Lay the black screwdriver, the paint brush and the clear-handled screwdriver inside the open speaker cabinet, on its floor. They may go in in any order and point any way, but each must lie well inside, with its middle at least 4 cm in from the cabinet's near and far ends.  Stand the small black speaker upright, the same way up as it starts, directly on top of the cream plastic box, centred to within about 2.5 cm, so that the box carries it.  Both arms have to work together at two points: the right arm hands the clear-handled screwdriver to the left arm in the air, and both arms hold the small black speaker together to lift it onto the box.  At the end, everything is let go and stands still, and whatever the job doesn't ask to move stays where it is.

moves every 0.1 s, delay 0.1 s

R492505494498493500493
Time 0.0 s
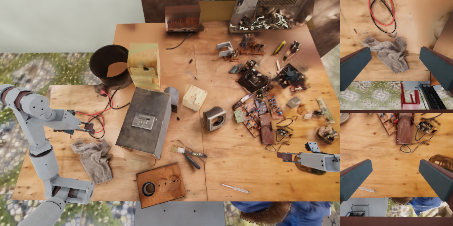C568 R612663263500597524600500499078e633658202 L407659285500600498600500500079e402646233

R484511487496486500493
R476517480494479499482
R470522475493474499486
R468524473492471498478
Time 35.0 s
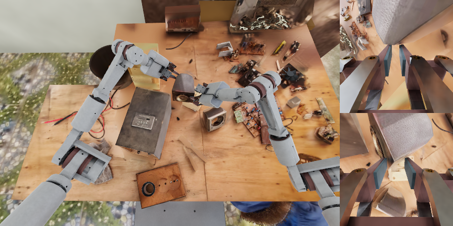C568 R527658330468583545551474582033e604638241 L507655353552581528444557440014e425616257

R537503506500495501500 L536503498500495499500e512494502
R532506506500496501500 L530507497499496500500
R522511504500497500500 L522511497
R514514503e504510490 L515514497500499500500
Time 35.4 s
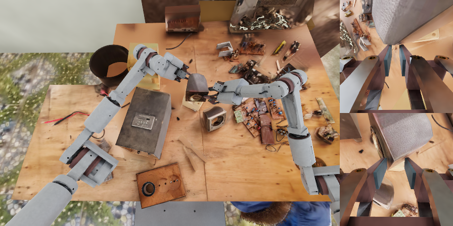C568 R540661332465583543545475586033e612640238 L518658353550581531448557436014e430615257

R506513501e497510490 L508513497
R500511500 L505511496e492499502
R499505501 L503506497e491496504
L500502498
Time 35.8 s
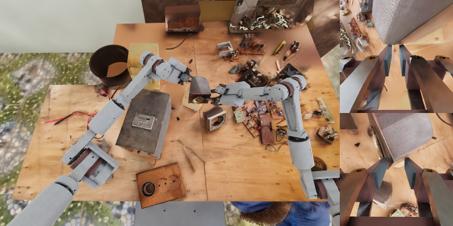C568 R542666332465584542544475586033e612642235 L520663353550581532449557436014e430615257

R499499501 L503499498
R498498501 L503499498
R499498501 L502500498
R499498501 L503499498
R498499501 L503499498
R498499500 L503500498
R499498501 L503500498
R500500499 L501499500
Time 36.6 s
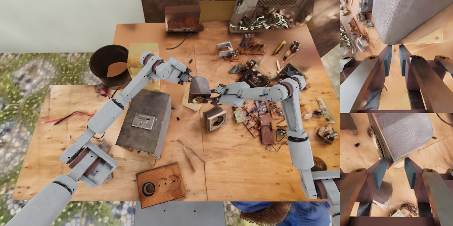C568 R542666332465583543545475586033e613643235 L520663353550581532448557436014e430615258

R502502496 L499499503
R503503495 L497500505
R504503494 L495500506
R508496490 L491493504e487491506
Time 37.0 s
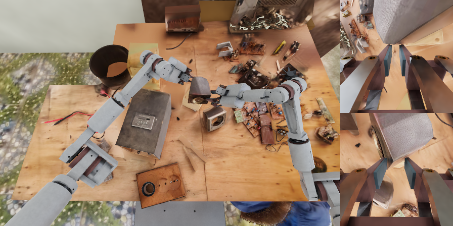C568 R541665330464582544545474586032e614644234 L520664353551581530448556436014e429613258

R512489487 L486487502e480492506
R515475486 L480475498
R516466484 L479465493
R515461486501499501529 L480462492500500500540
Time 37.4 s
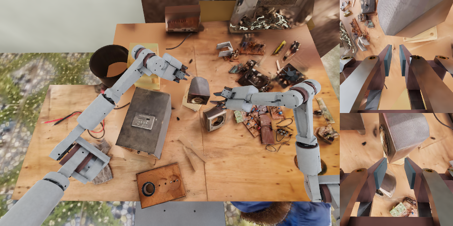C568 R546656323463583543544474586032e617643233 L513655352551581530448556436014e422611260

R514461487501499501529 L482463492500500500540
R511467490501500500520e497493508 L487469493501500499536
R507474493e494494507 L490475495501500500517
R502486496 L495487497500500500506
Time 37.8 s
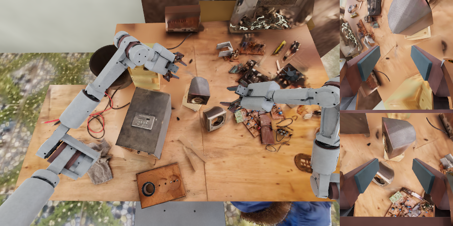C568 R552643319463582544544474586060e619640236 L507642349551581530448556436059e416609261

R501496500 L499496499
hold
hold
hold
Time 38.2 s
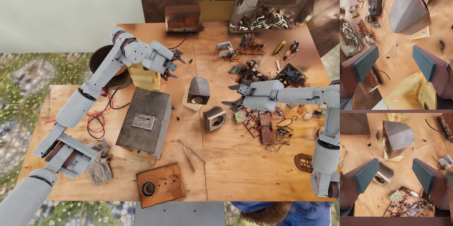C568 R552642319463582544544474586060e618639237 L507640349551581530448557436059e415608262

hold
hold
hold
hold
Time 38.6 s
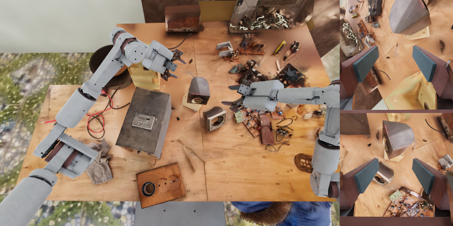C568 R552642319463582544544474586060e618639237 L507640349551581530448557436059e415608262

hold
hold
hold
hold
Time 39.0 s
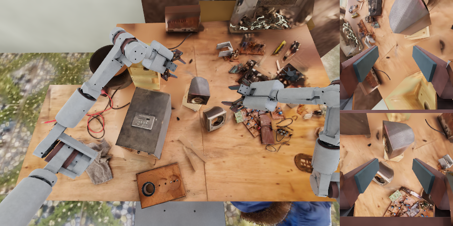C568 R552642319463582544544474586060e618639237 L507640349551581530448557436059e415608262

hold
hold
hold
hold
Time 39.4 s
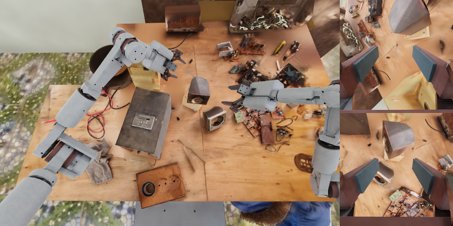C568 R552642319463582544544474586060e618639237 L507640349551581530448557436059e415608262

done
